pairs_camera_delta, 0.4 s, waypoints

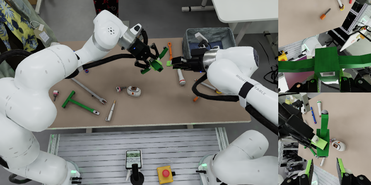R 148 -124 956, -73 -3 68, 67 18 72, 49. L 86 -128 1004, 74 57 35, 67 -65 -35, 33. Camera 1093, -1 -45 -89

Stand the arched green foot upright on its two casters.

R: position x=-8 y=+4 z=-6 rotation rx=-1.6 ry=-1.5 rz=+1.4 grip=-1 | L: position x=-4 y=-6 z=-4 rotation rx=+0.5 ry=+0.6 rz=-2.0 grip=-33
